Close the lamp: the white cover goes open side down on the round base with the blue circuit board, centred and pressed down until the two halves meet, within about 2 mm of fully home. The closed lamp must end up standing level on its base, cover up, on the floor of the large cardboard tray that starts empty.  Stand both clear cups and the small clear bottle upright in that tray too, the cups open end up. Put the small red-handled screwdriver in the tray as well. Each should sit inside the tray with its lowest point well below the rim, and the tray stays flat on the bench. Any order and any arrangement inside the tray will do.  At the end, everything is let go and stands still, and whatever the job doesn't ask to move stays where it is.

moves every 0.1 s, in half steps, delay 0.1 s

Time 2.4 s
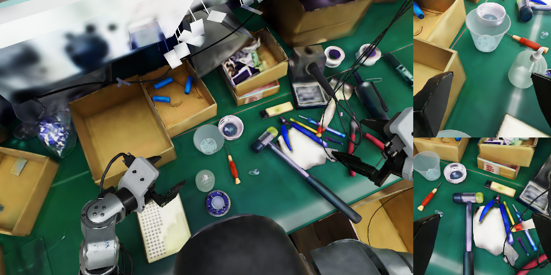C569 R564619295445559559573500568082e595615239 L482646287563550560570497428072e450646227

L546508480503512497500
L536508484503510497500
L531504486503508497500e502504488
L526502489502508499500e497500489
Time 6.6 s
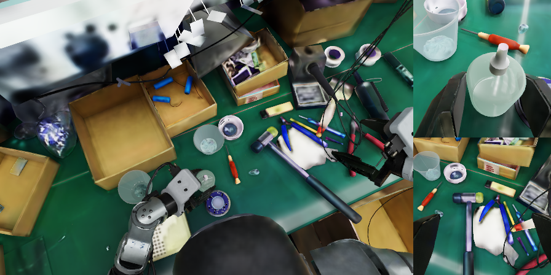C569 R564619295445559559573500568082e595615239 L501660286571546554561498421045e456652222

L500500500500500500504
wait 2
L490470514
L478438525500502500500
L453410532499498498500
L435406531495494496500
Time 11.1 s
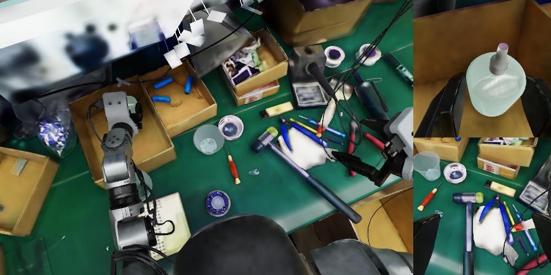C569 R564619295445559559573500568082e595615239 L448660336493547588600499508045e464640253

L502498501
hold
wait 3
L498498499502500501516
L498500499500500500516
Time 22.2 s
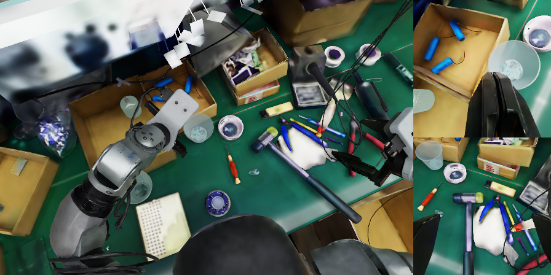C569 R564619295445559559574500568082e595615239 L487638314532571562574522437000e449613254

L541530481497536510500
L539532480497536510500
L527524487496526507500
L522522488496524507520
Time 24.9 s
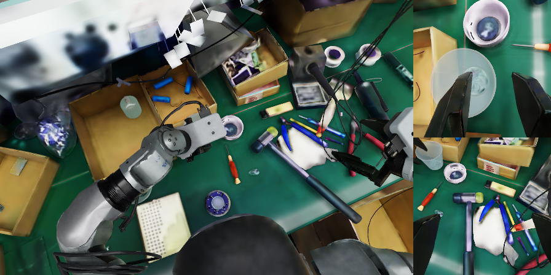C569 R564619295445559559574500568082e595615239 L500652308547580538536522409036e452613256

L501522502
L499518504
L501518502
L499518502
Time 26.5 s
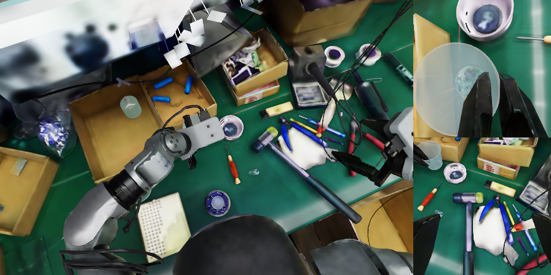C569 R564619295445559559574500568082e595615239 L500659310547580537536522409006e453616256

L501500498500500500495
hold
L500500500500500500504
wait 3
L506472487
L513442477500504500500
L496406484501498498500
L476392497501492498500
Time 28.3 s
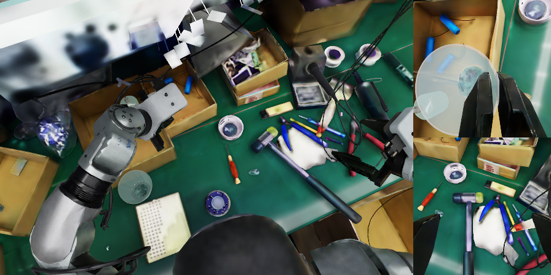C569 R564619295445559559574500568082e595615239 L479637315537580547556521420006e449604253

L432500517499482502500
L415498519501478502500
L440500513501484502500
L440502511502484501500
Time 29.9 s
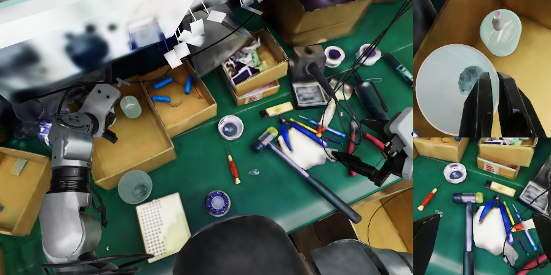C569 R564619295445559559574500568082e595615239 L442652323513581558585521452006e449611253

L493518504
L496518501e501520498
L498516501
L498512501
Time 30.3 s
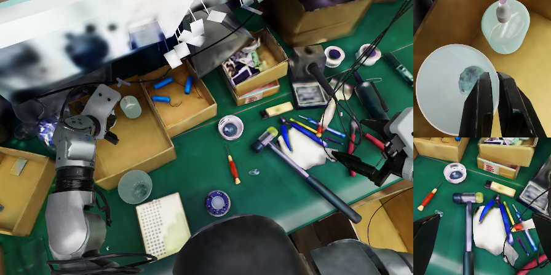C569 R564619295445559559574500568082e595615239 L441656324512581558586521453006e449613254

L499510502
L501510502
L501506502
hold
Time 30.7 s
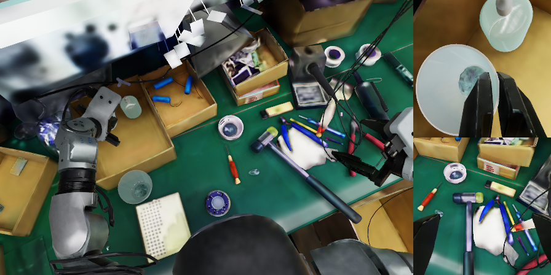C569 R564619295445559559574500568082e595615239 L441658324512581558586521453005e450615254

hold
hold
L499502502502502501526
L499500502502502501526
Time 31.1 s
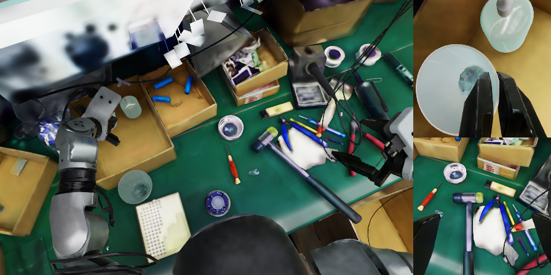C569 R564619295445559559574500568082e595615239 L441658324511581558586521453010e450615254

L500500500500500500516
hold
hold
hold
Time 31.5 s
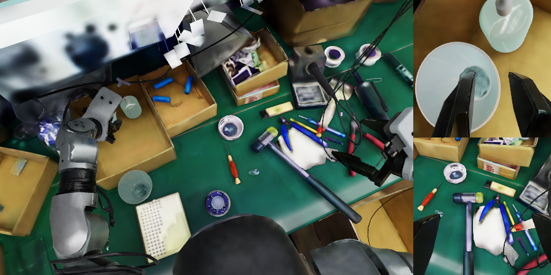C569 R564619295445559559574500568082e595615239 L441658324512581558586521453030e449615254

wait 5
L507464496
L515430492
L526434491500518506500
L540462493498534512500
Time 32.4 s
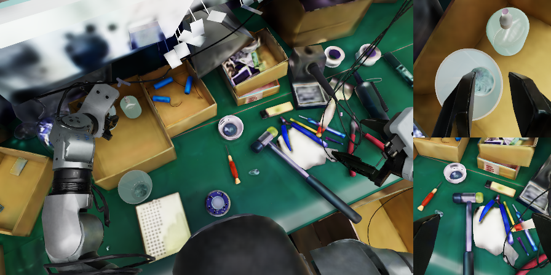C569 R564619295445559559574500568082e595615239 L442650324511580559585524453030e448612253

L546486493497544516500
L552492495497546518500
L558496494495546515500
L558496494495546515500
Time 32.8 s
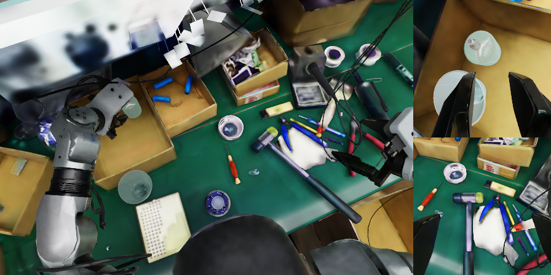C569 R564619295445559559574500568082e595615239 L450646323518582554569529434030e448609252

L561498491494546515500
L561496491495546517500
L562498489495548517500
L558498486495546517500
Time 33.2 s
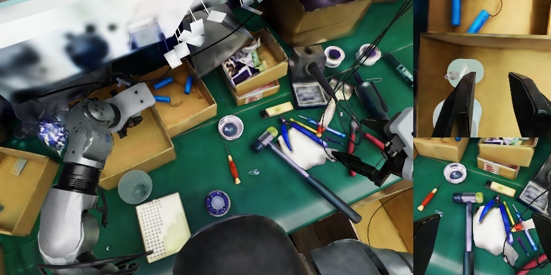C569 R564619295445559559574500568082e595615239 L461645322524585546546532417030e449608254

L557500484495546517500
L558500482495546517500
L558504482493546517500
L558506480493546517500
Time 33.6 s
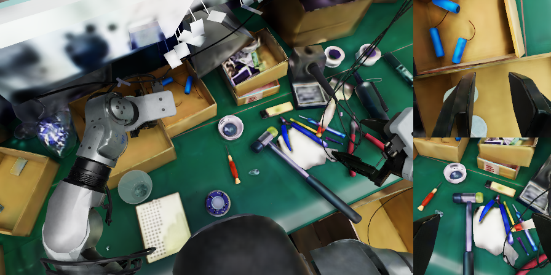C569 R564619295445559559574500568082e595615239 L471644319527589537518533407030e451606256

L554508479495546517500
L552510478495546517500
L555512477495546517500
L555514475493546517500
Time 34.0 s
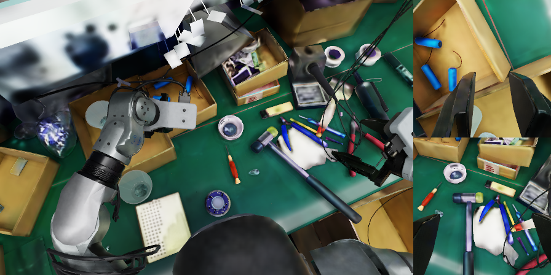C569 R564619295445559559574500568082e595615239 L481646315527593526489530405030e455605258

L554514474494544515500
L552516474495544515500
L548516472495544515500
L550518471495546517500
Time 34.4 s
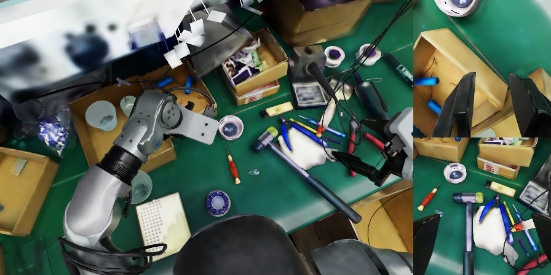C569 R564619295445559559574500568082e595615239 L491648311524596516461525411030e459605261

L549516469495546517500
L546516470495544517500
L543516469495544515500
L545518468495544515500
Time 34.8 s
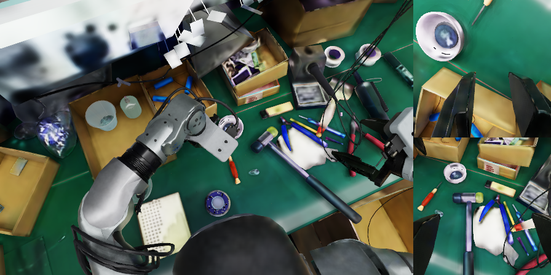C569 R564619295445559559574500568082e595615239 L500651306517598508435517426030e464605263

L539516468495544515500
L541516466495544515500
L525512478497528510500e524486505
L520510481497524510500e522482502
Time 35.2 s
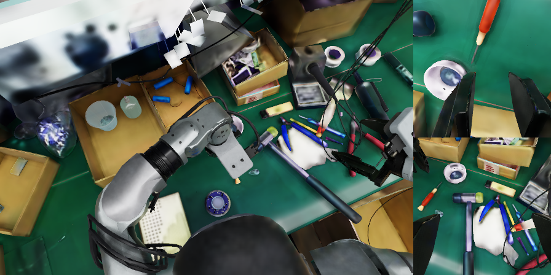C569 R564619295445559559574500568082e595615239 L508653300509600502417509446030e470605265

L521512479496524507500
L524516476496526507500
L515508486497516503500
L512506489499512504500
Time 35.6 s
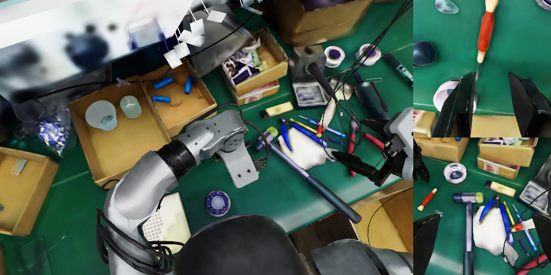C569 R564619295445559559574500568082e595615239 L511655296504600500409504459030e474603266

L512506489499512504500
L512506489498514506500e518488501
L512506487496514505500e519486499
L512506487495512503500
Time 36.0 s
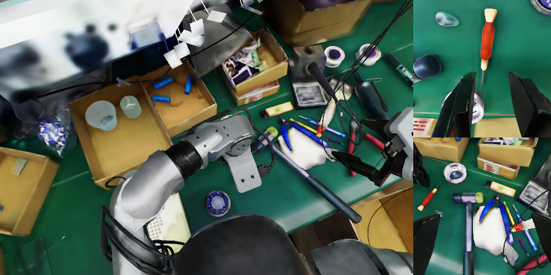C569 R564619295445559559574500568082e595615239 L514656295501600501406501467030e476603266

L512510487496510501500
L509506490498508501500
L506504493
hold
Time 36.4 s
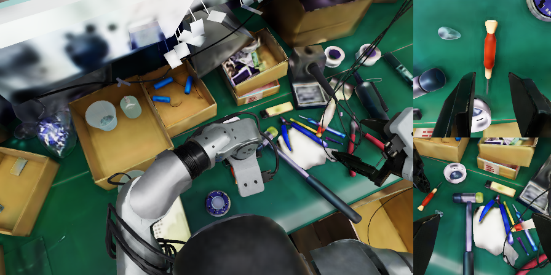C569 R564619295445559559574500568082e595615239 L515657293499600499404499473030e479602266

hold
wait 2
L501520498
L501534496
L501542496
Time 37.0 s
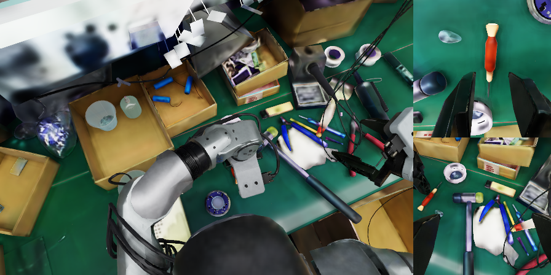C569 R564619295445559559574500568082e595615239 L516658292499600498404499473030e479602266

L501534498
L498528499
L498524499
L498522499
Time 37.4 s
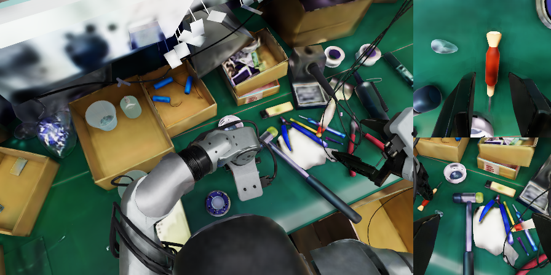C569 R564619295445559559574500568082e595615239 L516664292499600498404499474030e479605266

L500520500
L500520500
L499520502
L498514501
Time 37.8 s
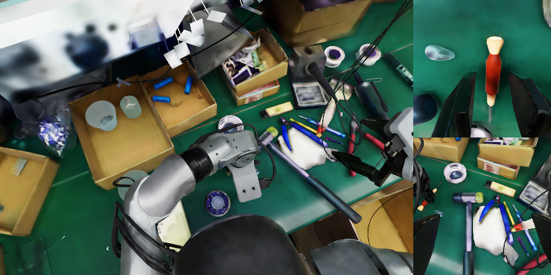C569 R564619295445559559574500568082e595615239 L516667291499600498403499474030e480607267

L499508502500498500492
L499504502500498500492
L498504501500498500484
L496504499500500500486
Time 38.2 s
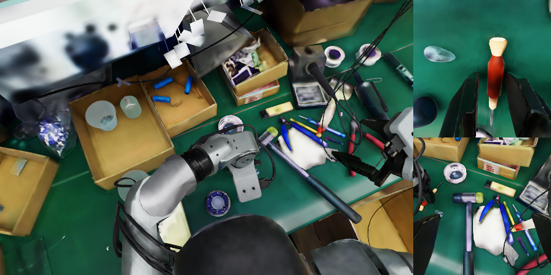C569 R564619295445559559574500568082e595615239 L517668292500600499404500474020e480608267

L496504499498500499489
L496504499498500501491
L496504499499498502495
L496504499499498502495
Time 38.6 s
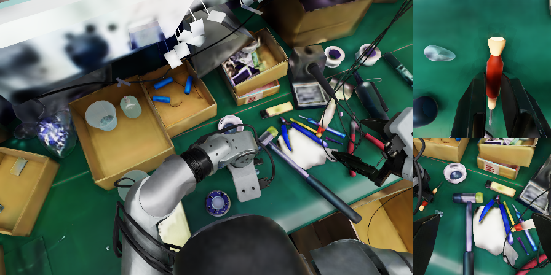C569 R564619295445559559574500568082e595615239 L516668292500600499403500474013e480608267

L499504498500498500495
L499504498
L498504499
L498504499
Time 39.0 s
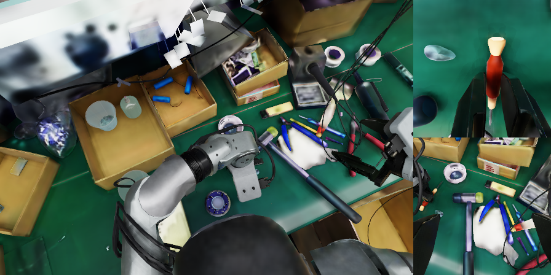C569 R564619295445559559574500568082e595615239 L516668292500600499404500473013e480608267

L498502499
L499504498
L498504499
L498504499
L498502499
L499504498
L499504498
L498504499
L498502499
R481518515502494507500 L496486499498496499490
R460536528506488516500 L496470499498490499490
R448548535507484519500 L498458499496488499490
R444552535502482515500 L501452504497482495490
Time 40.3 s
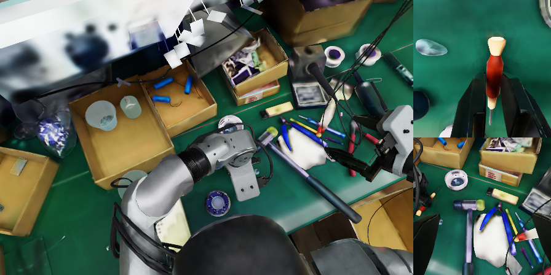C569 R561622299440553560572503570082e594619241 L514666292498600498405498470013e479607266

R442550539501482511500e491526516 L493456508497476495490
R441550539501482511500e490522520 L488458511500472494490
R440548541500484508500 L484460512500470494490
R436544541500482506500 L479460515499470496490
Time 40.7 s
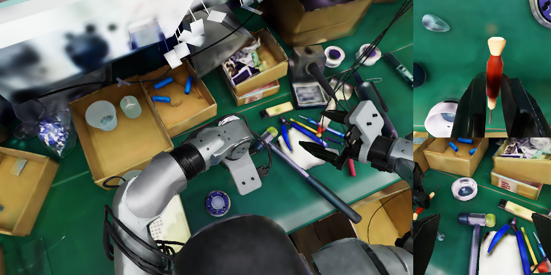C569 R551631306430547554564508577082e592625245 L512660294499600497410498456013e476603266

R441544543499482502500 L476462516501470496490
R440544541499476496500 L472462519501470496490
R438544540500472492500 L467462519503466497490e484468489
R449540533501474490500 L475466515501472496490e490468491
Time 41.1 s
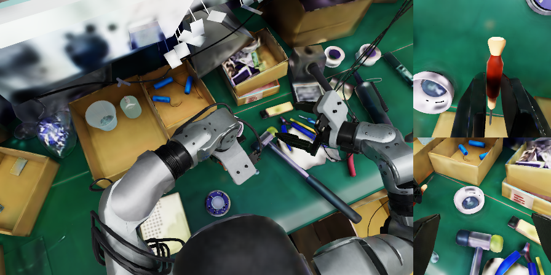C569 R541638314424546545554508584082e589627254 L505655296500600496420498439013e472600265

R449542524500470485500 L464468516501466496490
R448540522501466482500 L458470517501462496490
R444542521501462477500 L448466520503456497490
R446550513499462475500 L449468516503456497490
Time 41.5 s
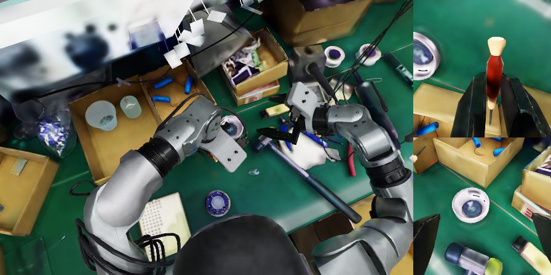C569 R531644319420552531538504592082e585625264 L498651299502600497436498424013e469596263

R445550509498464472500 L448472514503454497490
R443548504496466470500 L448474512501454496490
R437544500495468467500 L447478511501454496490
R440544499496470465500 L447480511501456496490
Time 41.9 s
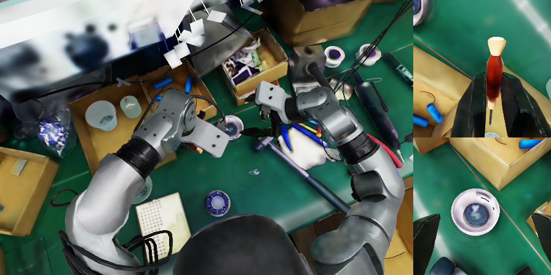C569 R520652321425565513518501598082e577624275 L488647301503600497459499409013e464594261

R463530497497482476500 L442484512502454499490
R485512500500492487500 L443488510501454498490
L441494508501454498490
R493488502 L440500505499454496490e488494490
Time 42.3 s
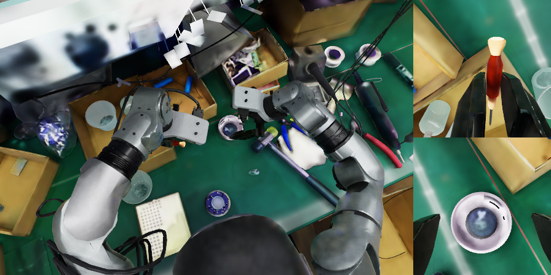C569 R515658321433575504509503600082e570623281 L477646303504600497485498401013e461594259

R491484502503496503500 L441508501499454498490e488498492
R489482503503496503500 L441510501499454498490
R491486502 L440516499499452498490
R495492503 L440522497499452498490
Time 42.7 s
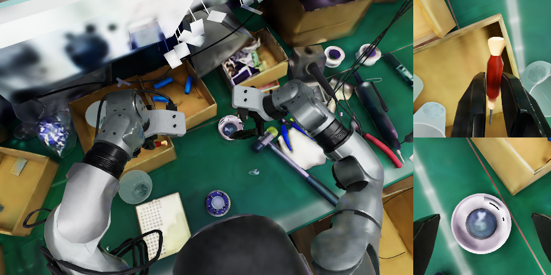C569 R514657321433574503508502600082e569623281 L467649302506600495513494401013e458595258

R498496499 L447528495498454499490
R498496499 L456532495498454499490
L473518500500470500490
L482520503501476498490
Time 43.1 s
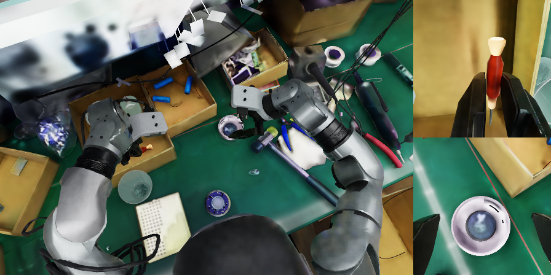C569 R514656321433574503507502600082e569623281 L458656299508599493539490408013e456599258

L488524505502480499490
L492528506502480499490
L498514508504486499490
L501508511504492499490
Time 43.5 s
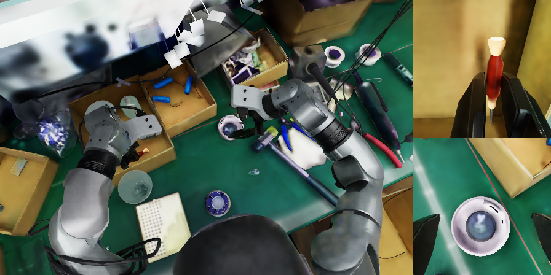C569 R514656321433574504507502600082e569623281 L456662298509599492550488414013e456603258

L503508511
L501508511
L501506511
L503504511506502500490
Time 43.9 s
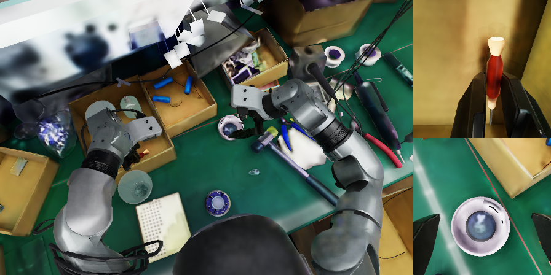C569 R514656321433574504507502600082e569622281 L455665298510599492552488416013e456605259

L503506511
L505506510
L505502510
L505496512
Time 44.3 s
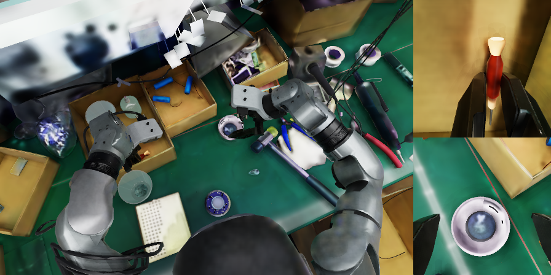C569 R514656321433574504507502600082e569622281 L455667298509599492552488415013e456606259

L505494510
L503494509
L505494510
L505494510
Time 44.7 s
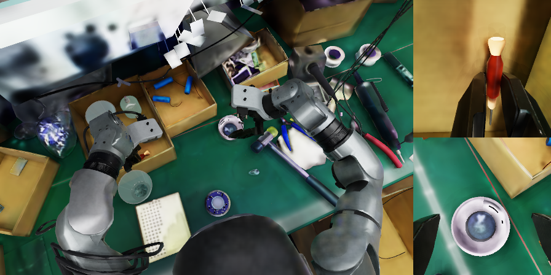C569 R514656321433574504507502600082e569622281 L455667298509599492552488415013e456606259

L503494509
L503496505
L501496502
L499496502
